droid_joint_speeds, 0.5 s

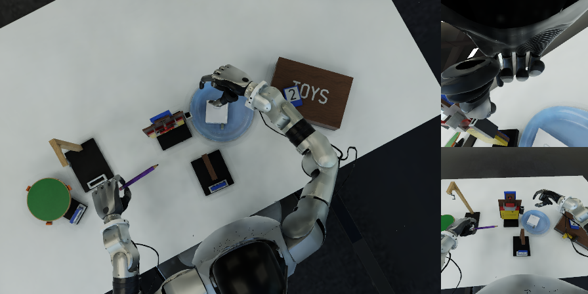R joints -43 -45 43 26 12 -8 16, 389 -79 144, -5 83 -55, -99 -12 -11, 34, tips -7 -68 137, -7 -115 135, 5 -76 88, 19 -80 86, 30 -85 75. L joints 17 54 -3 -30 20 24 -18, 266 207 88, 18 -44 -88, 98 15 13, 9, tips 0 84 132, -2 106 131, 7 79 84, 22 81 85, 36 82 77. Camera 183 -22 1339, 6 -3 -100, -40 -92 0

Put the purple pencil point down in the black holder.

[-0.27, 0.13, 0.01, 0.70, -0.16, -0.53, 0.16, 0.55, 0.000, 0.000, 0.000, 0.000, 0.000, 0.000, 0.000, 0.000, 0.000, 0.000, 0.000, 0.000, 0.000, 0.000, 0.000, 0.01, 0.27, 0.29, -0.05, 0.01, -0.49, 0.07, 1.00, 0.000, 0.000, 0.000, 0.000, 0.000, 0.000, 0.000, 0.000, 0.000, 0.000, 0.000, 0.000, 0.000, 0.000, 0.000]
